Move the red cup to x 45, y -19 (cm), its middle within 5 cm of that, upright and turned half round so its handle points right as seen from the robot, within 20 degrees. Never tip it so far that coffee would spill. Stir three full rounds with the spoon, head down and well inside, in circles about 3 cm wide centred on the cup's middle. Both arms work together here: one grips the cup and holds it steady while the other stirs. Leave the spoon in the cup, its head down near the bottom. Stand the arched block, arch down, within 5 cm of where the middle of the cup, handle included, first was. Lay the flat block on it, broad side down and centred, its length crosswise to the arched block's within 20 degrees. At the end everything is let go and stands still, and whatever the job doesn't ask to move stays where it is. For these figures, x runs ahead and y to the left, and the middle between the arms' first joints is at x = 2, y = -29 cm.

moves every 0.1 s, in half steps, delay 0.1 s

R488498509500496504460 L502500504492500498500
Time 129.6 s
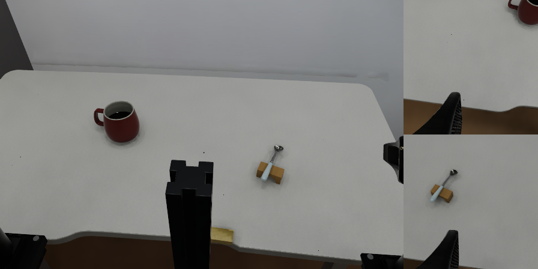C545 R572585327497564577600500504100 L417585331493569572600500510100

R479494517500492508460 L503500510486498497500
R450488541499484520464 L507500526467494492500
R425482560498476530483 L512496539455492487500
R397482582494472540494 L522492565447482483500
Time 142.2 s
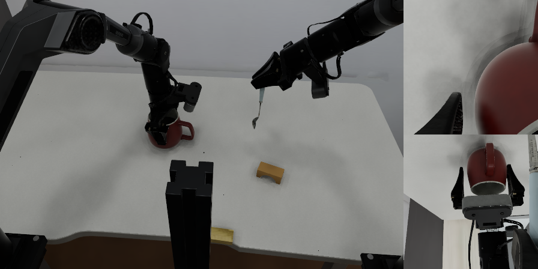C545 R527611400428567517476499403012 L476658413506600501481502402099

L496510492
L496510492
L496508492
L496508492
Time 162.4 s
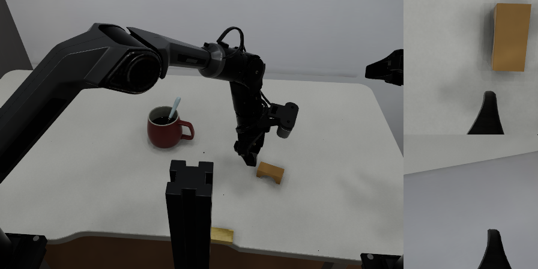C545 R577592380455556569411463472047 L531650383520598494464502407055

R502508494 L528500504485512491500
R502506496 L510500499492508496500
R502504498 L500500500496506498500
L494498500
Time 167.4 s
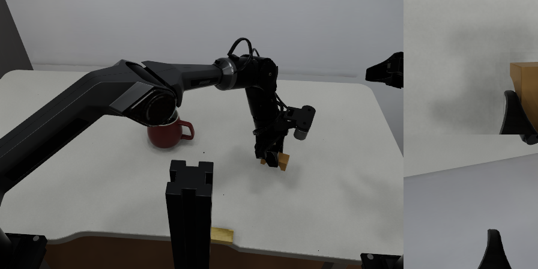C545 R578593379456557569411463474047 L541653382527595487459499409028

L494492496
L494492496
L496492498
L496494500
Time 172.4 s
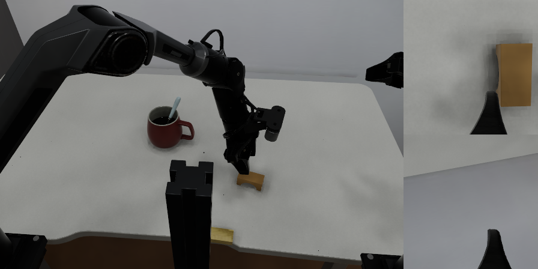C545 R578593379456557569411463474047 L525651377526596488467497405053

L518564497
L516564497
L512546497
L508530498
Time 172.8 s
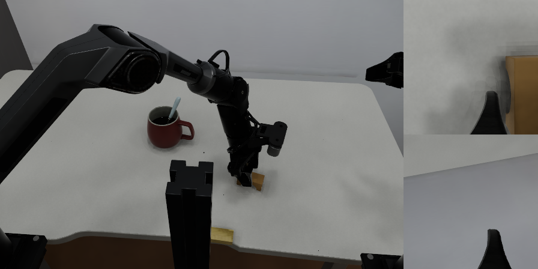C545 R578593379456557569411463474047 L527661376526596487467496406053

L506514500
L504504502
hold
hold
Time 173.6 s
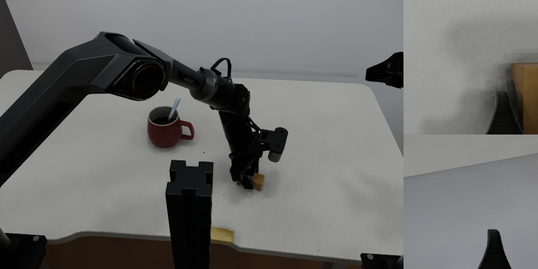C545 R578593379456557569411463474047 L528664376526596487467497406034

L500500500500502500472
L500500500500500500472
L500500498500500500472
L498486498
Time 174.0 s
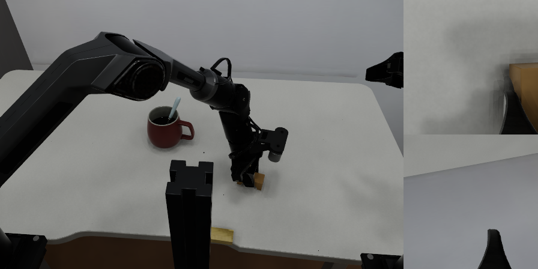C545 R578593379456557569411463474047 L528664376526596488466497406029

L498474498
L498454498
L500434500
L498434498
L494444496
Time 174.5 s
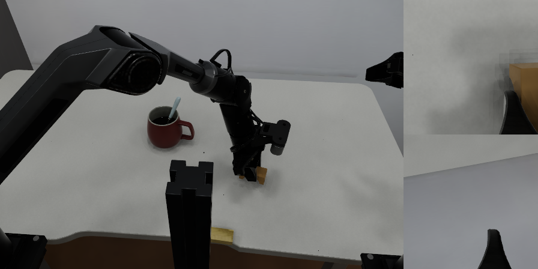C545 R578593379456557569411463474047 L529658377528595488466498406029

L492466496
L490484495
L490492495
L492494494
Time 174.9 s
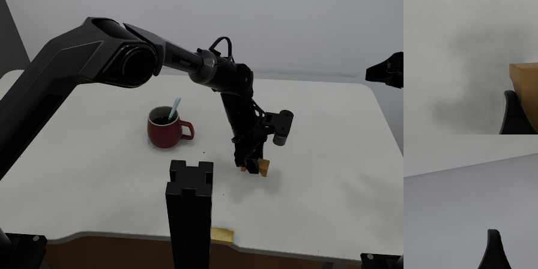C545 R578593379456557569411463474047 L530653377528595488466498406029

L492494496
L492494496
L494494496
L496496498
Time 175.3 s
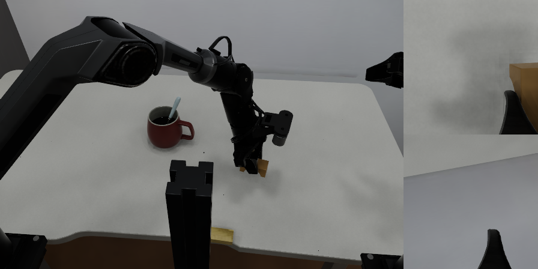C545 R578593379456557569411463474047 L529652376527596488466498406029

hold
hold
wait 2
L486498501498496502490
L470496500496494502490
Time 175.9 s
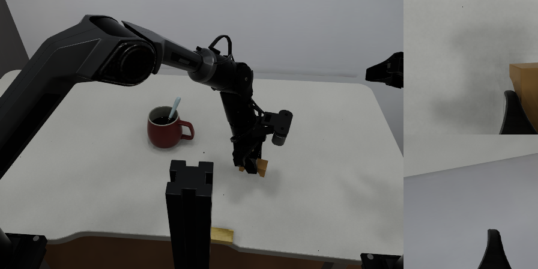C545 R578593379456557569411463474047 L528652376526596488466497406029

L432490502494484506490
L402486508492476508490
L371480517490462509490
L353476524490454509490
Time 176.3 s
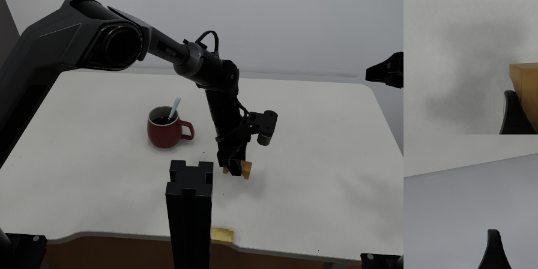C545 R578593379456557569411463474047 L517650373521597485473491404029

L345476529492448506490
L344476533494444504490
L346478543498440502490
L347480553500438500490
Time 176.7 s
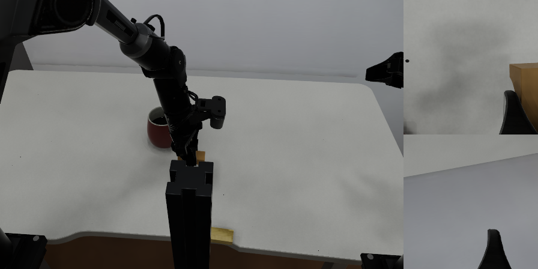C545 R578593379456557569411463474047 L491645376520597486500485401029

L352482569504436498490
L354486579508434498490
L363496594512436497490
L370506606514438497490
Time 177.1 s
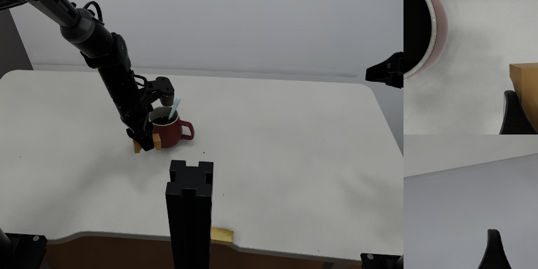C545 R578593379456557569411463474047 L466642386523597494533487407029

L387526619516444497490
L399542630516448497490
L419562631516456499490
L435574624514462499490
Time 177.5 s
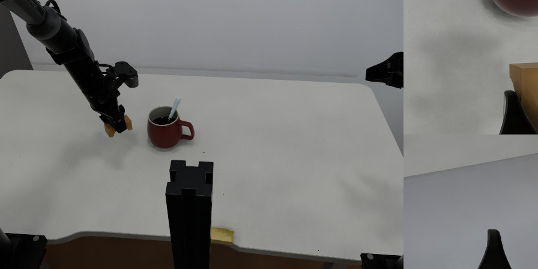C545 R578593379456557569411463474047 L446647407523597511562494422029

L455576597512474499490
L468574572510480497490
L480562543506488498490
L488552527504494500490
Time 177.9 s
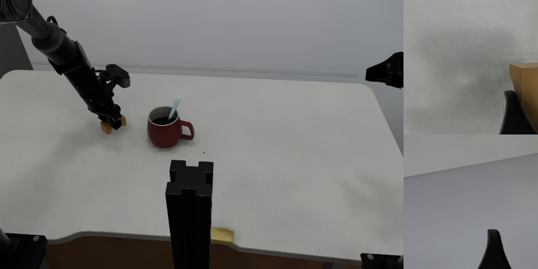C545 R578593379456557569411463474047 L441657417522596517570497429029

L493538516
L493528514
L493518514
L493512514
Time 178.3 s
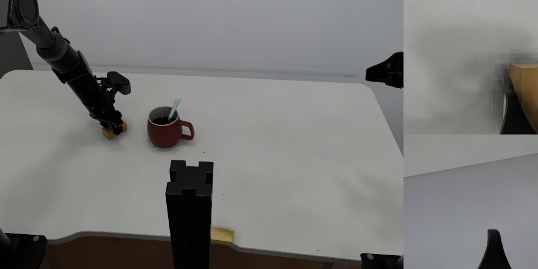C545 R578593379456557569411463474047 L441662418521596517571497429029

L493508512
L495508512
L493508512
L493508512
L494506508
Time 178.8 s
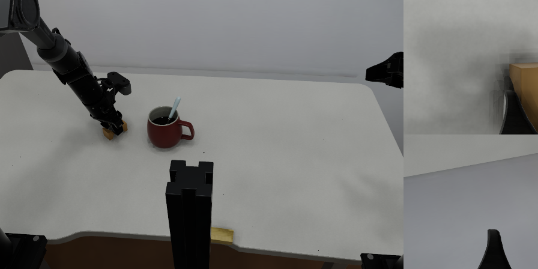C545 R578593379456557569411463474047 L441663419521596518571497429029

L496504504
L498502502
hold
hold
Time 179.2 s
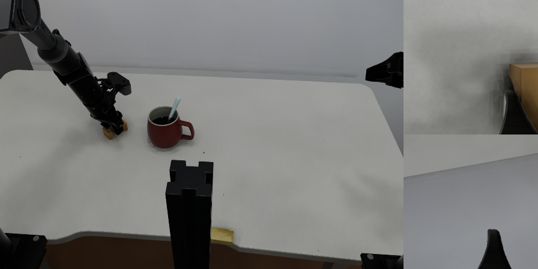C545 R578593379456557569411463474047 L441664420521596519571498430029

hold
hold
L500502500500498500526
L500502500500498500526
L500500500500498500522
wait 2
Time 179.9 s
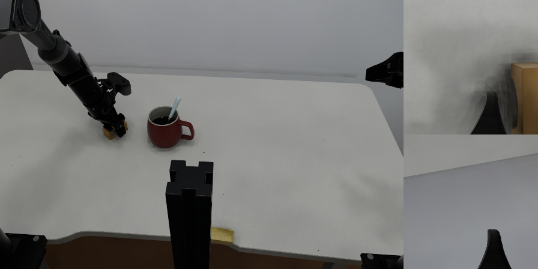C545 R578593379456557569411463474047 L441664420521596519571498430053

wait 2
L500488500
L500476498
L507454488496498500500
L515434475494496500500
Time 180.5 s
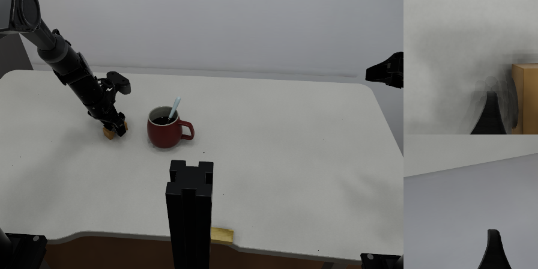C545 R578593379456557569411463474047 L441662420521596520573498431053

L531428442486486501525
L553432413480480503525
L575448383474472505513
L586460365470468508500
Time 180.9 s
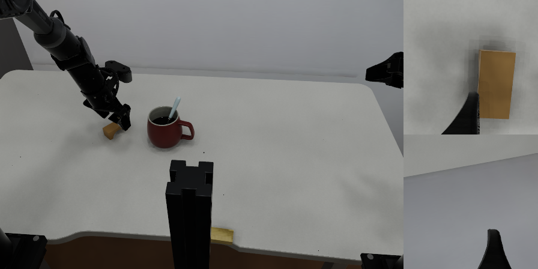C545 R578593379456557569411463474047 L445651413518597516579495440076

L590472359475468511500
L592476358477470513500
L594482362485472515500
L596486366491476517500
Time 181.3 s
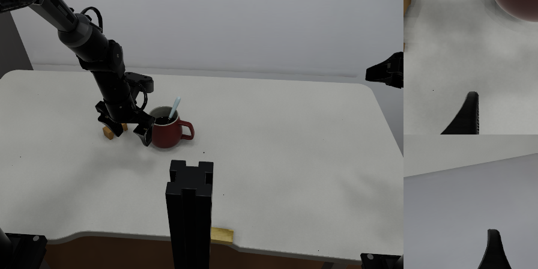C545 R578593379456557569411463474047 L461646391511599505589493456077

L599492370497478516500
L599496372501482516500
L601498376507482514500
L603502378511484509500
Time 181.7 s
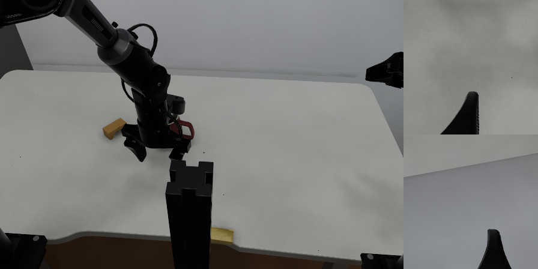C545 R578593379456557569411463474047 L481645368501600506595501468077

L603506380514482505500
L605512384518482501500
L598514396518482497500
L591512409518482495500
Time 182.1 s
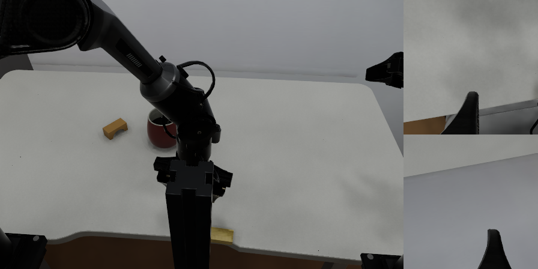C545 R578593379456557569411463474047 L497646351499599513597504476077

L564510436514486495500
L542508458510490497500
L517506481506494500500
L504502494
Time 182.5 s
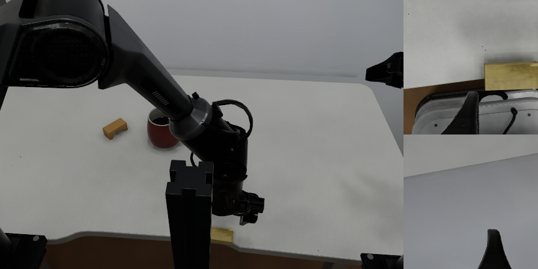C545 R578593379456557569411463474047 L508648340502598520599501485077

hold
L496502500504504504500
L496502500504504504500
L496502500502504504500
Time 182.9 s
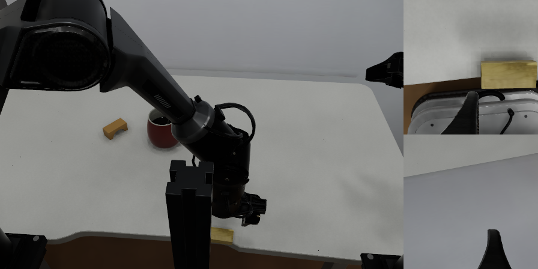C545 R578593379456557569411463474047 L509648340502598521599501486077

hold
hold
hold
hold
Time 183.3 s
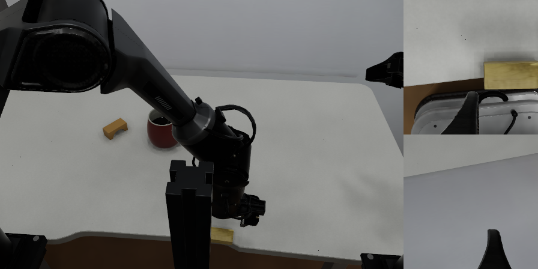C545 R578593379456557569411463474047 L508648340501598521599502486077

hold
L502510500
L502520498
L500546500
L504566500
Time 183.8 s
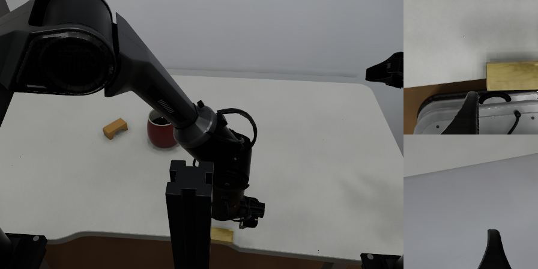C545 R578593379456557569411463474047 L507650340499598522599504485077

L506574504
L508574506
L509554510
L509536512
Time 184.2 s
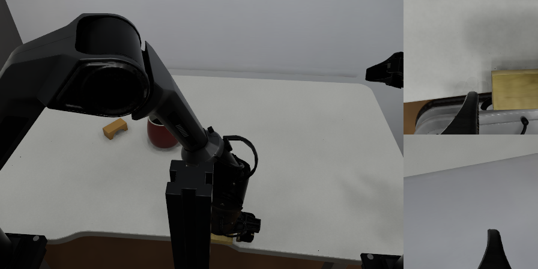C545 R578593379456557569411463474047 L507663340499598522598505483077

L509516510
L506504508
L504500506
L504500504
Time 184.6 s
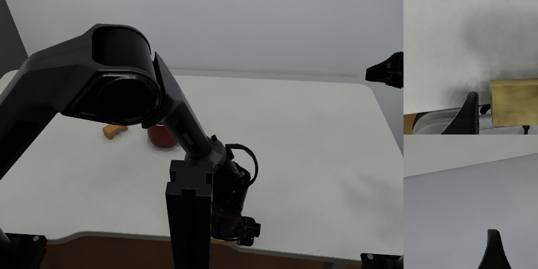C545 R578593379456557569411463474047 L508665340500598522598504483077

L504500504
L502500504
L502500504
hold
hold
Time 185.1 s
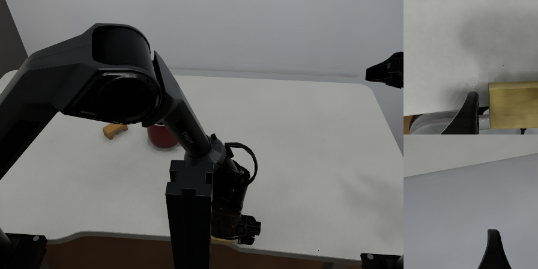C545 R578593379456557569411463474047 L508665341501598521599503484077

hold
hold
L500500500500500500460
L500500500500500500460
L500500500500502500460
